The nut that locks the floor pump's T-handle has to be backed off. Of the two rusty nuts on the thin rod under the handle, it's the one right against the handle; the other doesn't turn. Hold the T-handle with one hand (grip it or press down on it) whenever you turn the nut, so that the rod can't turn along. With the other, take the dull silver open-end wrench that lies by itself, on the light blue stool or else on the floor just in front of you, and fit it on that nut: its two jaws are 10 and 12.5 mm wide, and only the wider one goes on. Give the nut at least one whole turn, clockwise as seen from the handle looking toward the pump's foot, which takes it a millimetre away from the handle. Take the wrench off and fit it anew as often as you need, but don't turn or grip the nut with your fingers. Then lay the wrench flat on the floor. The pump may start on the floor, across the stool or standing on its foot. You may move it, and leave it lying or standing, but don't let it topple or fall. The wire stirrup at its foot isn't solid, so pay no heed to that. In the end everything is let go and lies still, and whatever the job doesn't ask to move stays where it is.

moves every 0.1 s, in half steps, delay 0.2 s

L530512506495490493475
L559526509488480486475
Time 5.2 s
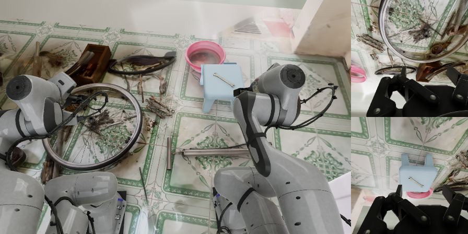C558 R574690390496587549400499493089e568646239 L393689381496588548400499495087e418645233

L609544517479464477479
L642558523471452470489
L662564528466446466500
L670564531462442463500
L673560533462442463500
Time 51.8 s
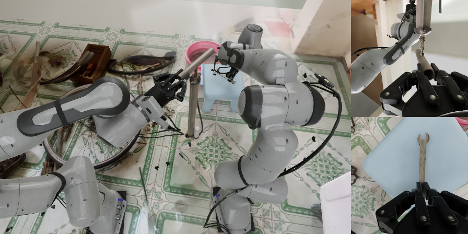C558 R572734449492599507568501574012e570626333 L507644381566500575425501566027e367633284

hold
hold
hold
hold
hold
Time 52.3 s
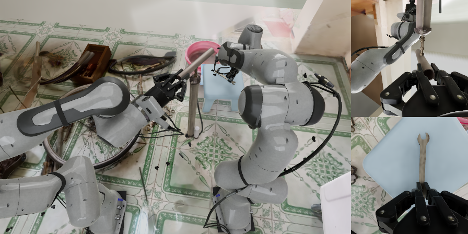C558 R572734449492599506568501574012e571626333 L507644381566500575425501566027e367633284

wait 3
R502474502502488498490
R503448504502478498490
R506426503500456500490
R510410497498440500490
R511408495496430500490
R511412495496424500490
R508420497494422499490 L506500487502500500490
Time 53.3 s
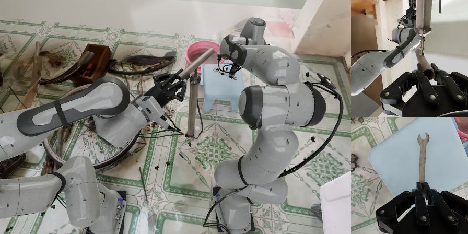C558 R573724450491599505544500590012e571625332 L507644381566500575425501566027e367633283

R510424497494422499490 L513500475506500503490
R512428499494422499490 L519500462508500503490
R514432502494422497490 L524500455509500505490
R516436504494420497490 L518500464507500505490
R519440506495420495490 L511502477
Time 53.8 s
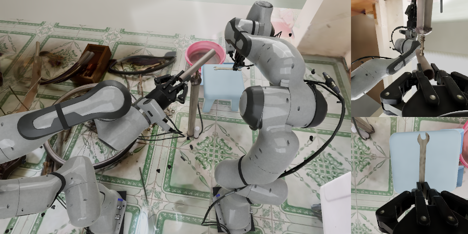C558 R574708449489599499490500599012e571626332 L510644376566498575425498566027e368633282

R519442508495420493490 L503502490
R517442508495420493490 L500502496
R511440507493420493490 L500502496
R505438505493422491490 L502502496
R493438505495422491490 L502502496
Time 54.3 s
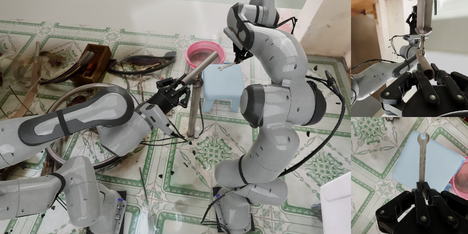C558 R574697450491599493441501581012e572627335 L510644375566498575425497566027e368634281

R483438504495422491490 L502502496
R458438499495422491490 L502502496
R434438496495422491490
R394440491495424491490
R367442486497426490490
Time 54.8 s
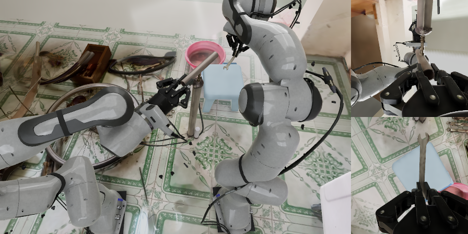C558 R566687449495599489411501545012e570628337 L511644374566498575425497566027e368634281

R349444484497428490490
R345444483497428490490
R347444484497430490490
R348446488499432490490
R353444480499430492490
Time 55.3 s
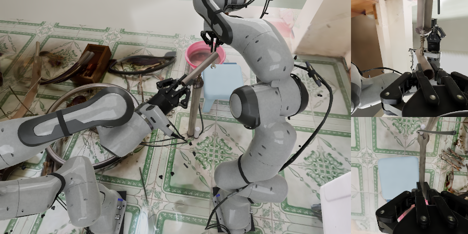C558 R531675443503599488400502493012e562629340 L511644374566498575425496566027e368634280

R355444470499428492490
R372440444499426494490
R387436420499426494490
R410432392501426492490e462476445
R429428373503428490490e474462416
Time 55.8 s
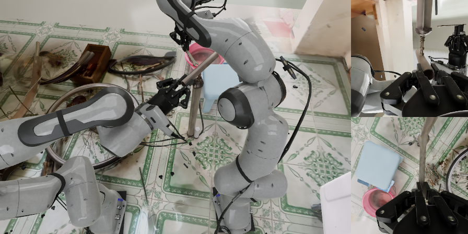C558 R501665431508599490416501446012e554630340 L511644374566498575425496566027e368634280

R445426358503430490490
R456430348503434490490
R482444367503444490490
R502458387503456490490
R525476426503474492490
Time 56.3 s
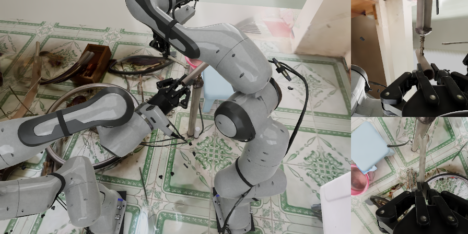C558 R487652406512599495449502414012e550626329 L511644374566498575425496566027e368634280

R537490458503488492490
R538500482503496494490
R535504494
R526504499
R520502500502504496490
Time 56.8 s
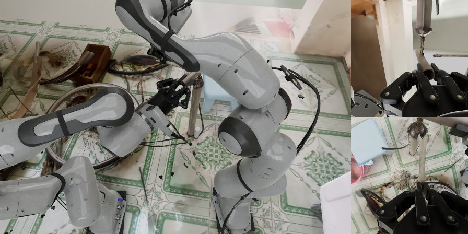C558 R489649399514599496458502409012e551622320 L511644374566498575425496566027e368634281

R518500502504504497490
R516500502504504497490
R514498502504504497490
R508498501
hold
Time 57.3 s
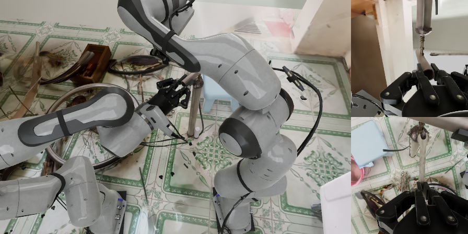C558 R491649399515599496457503410012e552622318 L511644374566498575425496566027e368634281

hold
R498502504
R498502504
R498502504
hold
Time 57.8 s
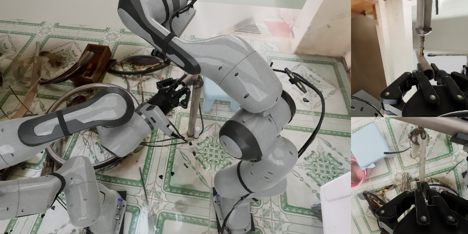C558 R492649398515599497456504410012e552622317 L511644374566498575425496566027e368634281

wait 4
R507498495502500502490
R511496489502500504490
R516496486
R518498482
R516500482
R516502484
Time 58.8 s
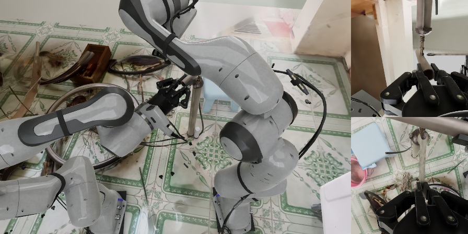C558 R493649398515599499456506410012e552621315 L511644374566498575425496566027e368634281

R514502488
R511502489
R511502489
R511502489
R513502490
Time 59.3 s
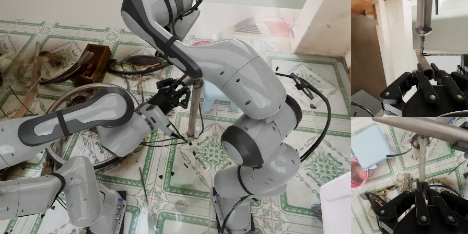C558 R495649398515599499456506410012e553621312 L511644374566498575425496566027e368634281

R515502490
R517502490
R519504490
R519504490 L498502504
R519504492 L498502504
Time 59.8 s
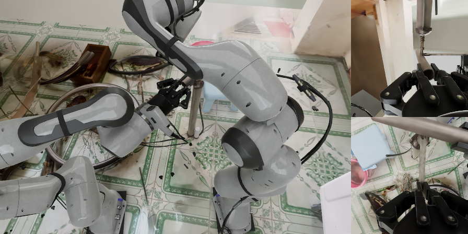C558 R495649397514599499456506410012e553620311 L511644374566498575425495566027e368634281

R517502494 L498502504
R517502494 L495502505
R517502494 L495502505
R517502496 L495502505
R514502498 L495502507
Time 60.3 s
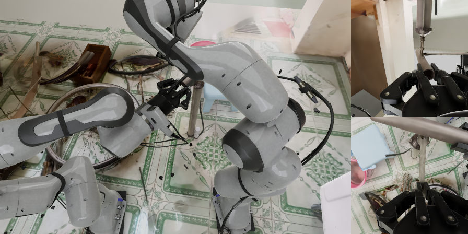C558 R496649396513599498456504410012e553620309 L511644373567498574426495567027e368634281

R512502499 L493502507
R512502499 L493502509
R512502499 L493502509
R512502499 L493502509
R512502499 L493502509
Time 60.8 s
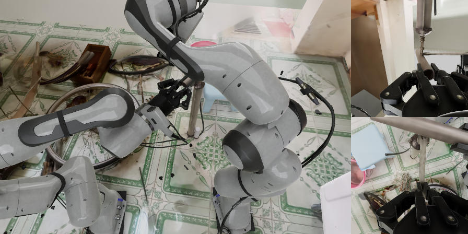C558 R496649396513599498456504410012e554620309 L512644373567498574426495567027e368634281

R512502501 L493502509
R512500501 L493502509
R512500501 L493502509
R512500501 L493502509
R512500501 L493502509
R512500501 L493502509
R512500501 L493502509
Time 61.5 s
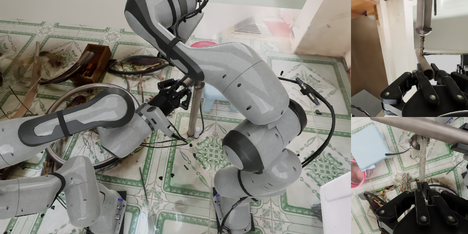C558 R496649396513599498456504410012e554620309 L512644373567498574426495567027e368634281

R512500501 L493502509
R512500501 L493502509
R512500501 L493502509
R510502499 L493502509
R510502497 L493502509
R512502499498504498490 L493502509
R512502501498508498490 L493502509
R512500499498504498490 L493502509
R510500499498498498490 L493502511
R510500503 L493502511
R509500505498494498490 L493502511
R511500507 L493502511
R511500509498498498490 L493502511
R511500505 L493502511
R512500503 L493502511
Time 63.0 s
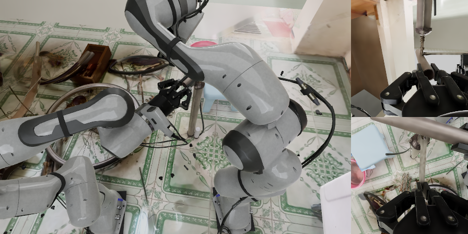C558 R497649396513599498456504410012e554620309 L512644373567498574426495567027e368634281

R510500503 L493502511
R510500503 L493502511
R510500503 L493502511
R510500503 L493502511
R510500503 L493502511
R510500503 L493502511
R510500503 L493502511
R510500503 L493502511
R502498504 L493502511
R493496507 L493502511
R483498508 L493502511
R474498511 L493502511
R466498512 L493502509
R460496513 L493502507
R462492512 L495502505
R469490510 L495502505
R475490507 L495502505
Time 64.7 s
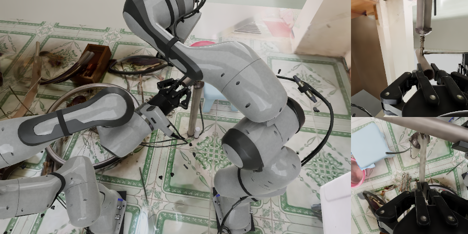C558 R494650397514599498458504409012e553620310 L511644374567498574426495567027e368634281

R479490504 L495502505
R480490502 L496502503
R482492500 L496502503
R484492500 L498502504
R490492501 L498502504
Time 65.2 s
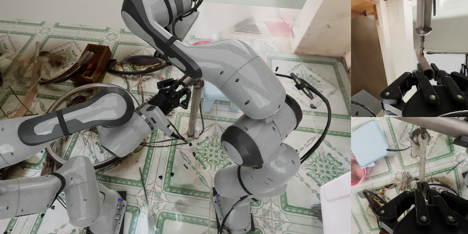C558 R492650397514599498457505410012e553621313 L511644374567498574426495567027e368634281

R494490501 L496502503
R498492502 L496502503
R500494500 L498502504
hold
hold
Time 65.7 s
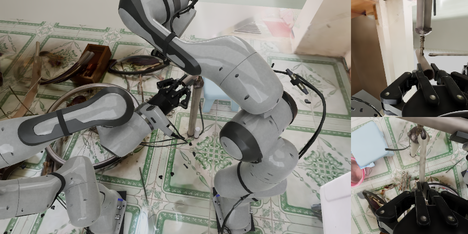C558 R491649398514599497456504410012e552621316 L511644374566498575425496566027e368634281

hold
L502502496
L502500496
R502502498 L502500496
R502502498 L502500496
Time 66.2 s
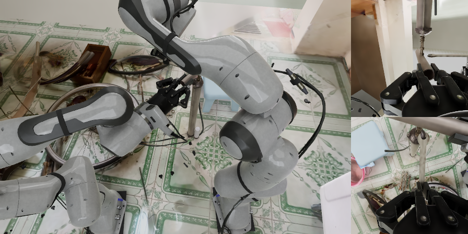C558 R491649398514599497456504410012e552621316 L510644375566498575425496566027e368634281

R502502498
R502502498
R502502498
R502502498
R502502498
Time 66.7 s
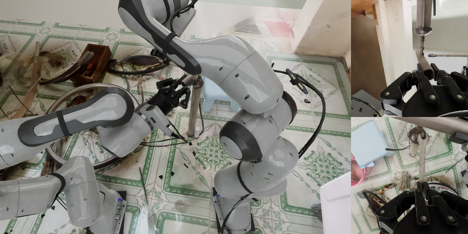C558 R491649398514599497456504410012e552621316 L510644374566498575425496566026e368634281

R502502498
hold
hold
hold
hold
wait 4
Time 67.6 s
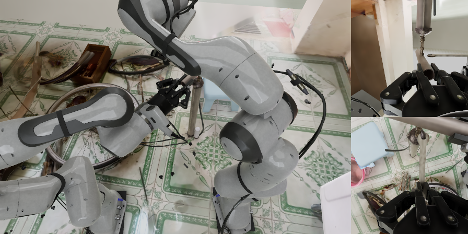C558 R492649397515599497456504410012e552621315 L510644374566498575425496566026e368634280

R508502499
R515502496502500502490
R517502496
R517500496
R513500495
R508500497501496506490
R505502491499490506490
R502502484499484506490
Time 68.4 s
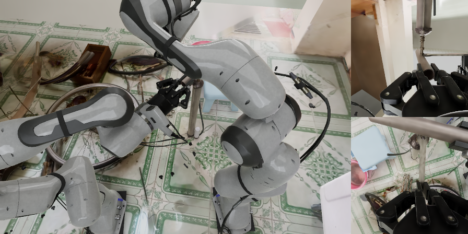C558 R495649397516599499456506411012e553621312 L511644374566498575425496566026e368634280

R507502495497498508490
R511500509499514508490
R508502503497506508490
R499502492497492508490
R499502490497492508490
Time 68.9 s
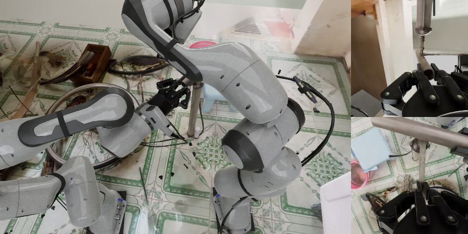C558 R497649396516599499455507411012e553620309 L511644374566498575425496566026e368634280

R503500494499498506490
R504500497499500506490
R504502498497500506490
R502502500497500506490 L500500504
R502502500497500506490 L499500506
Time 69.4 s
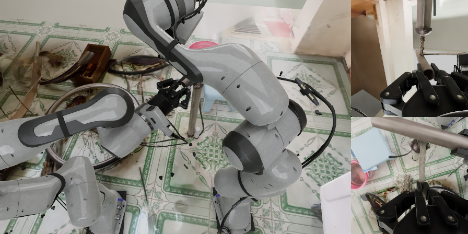C558 R498649396516599500456507410012e553620308 L511644374566498575425495566026e368634280

R502502500497500506490 L499500506
R502502500497500506490 L499500506
L499500506
L497500506
L497500506
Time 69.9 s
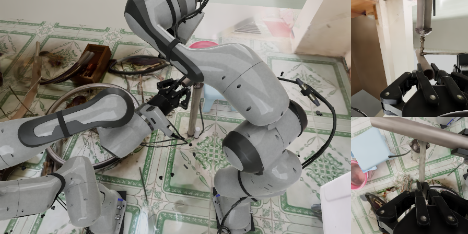C558 R498649396514599499455505411012e554620308 L511644374566498575425495566026e368634280

L497500506
L497500506
L497500506
L497500506
L497500506
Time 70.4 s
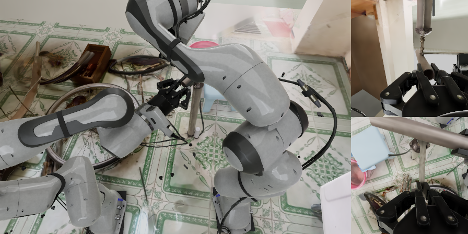C558 R498649396513599499456505410012e554620307 L511644373567498575425495566026e368634280

L497500506
L497500506
L497500506
L497500506
L497500506
L497500506
L497500506
R502498502 L497500506
R503496504498500496490 L497500506
R510496513498514498490 L497500506
R517496522498526498490 L497500506
R531496540496552500490 L497500508
R542496553496570500490 L495500509
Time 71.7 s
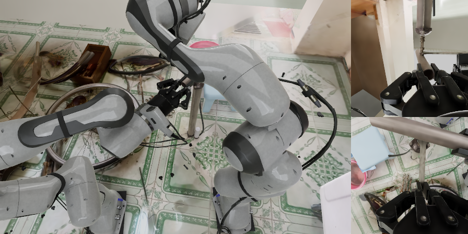C558 R499649397513599498450505414012e554620309 L511644373567498574426495567026e368634280

R552496557494582501490 L495500509
R560498556492588501490 L495500511
R565498546490590503490 L493502511
R568498538490590503490 L493502511
R569498527492590503490 L493502509
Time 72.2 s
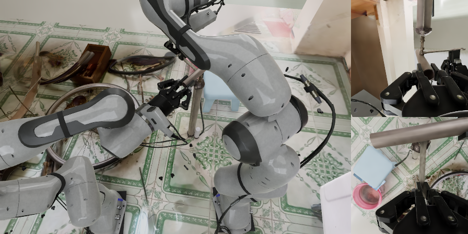C558 R508649405509599493416504446012e555621314 L512644373567498574426495567026e368633280

R572496519492588503490 L493502509
R572496507494588503490 L493502509
R573496499494590503490 L493502509
R572496487496590502490 L495502507
R571496476498590502490 L495502507
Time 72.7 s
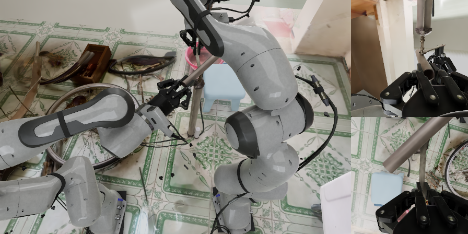C558 R521650410499599486400499500012e558620315 L511644373567498575425495567026e368633280

R567496466500590500490 L495500507
R563498459500592500490 L495500507
R557498448500592500490 L495500507
R549500443500592502490 L495500507
R540502436500592502490 L495500507
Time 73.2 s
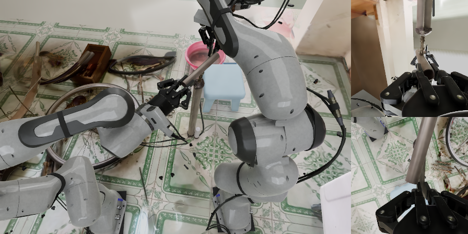C558 R537649405489599488419499559012e558620303 L511644373567498575425495567026e368633280

R532504431500592502490 L495500507
R523506426500594502490 L495500507
R515506423500594502490 L495500507
R504506420500594504490 L495500507
R493508421500594504490 L495500507
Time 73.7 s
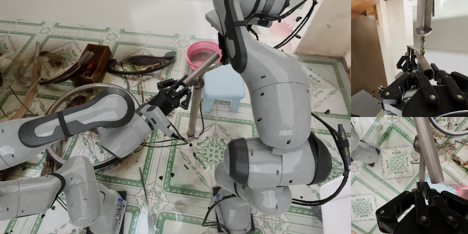C558 R545649395483598494460499591012e554621288 L511644373567498574426495567026e368633280

R483508421500594504490e446544393 L495500507
R473508422502594504490e442550396 L495500507
R463508425502594504490 L495500507
R456508428499594506490 L495500505
R455508442499580506490 L497500506
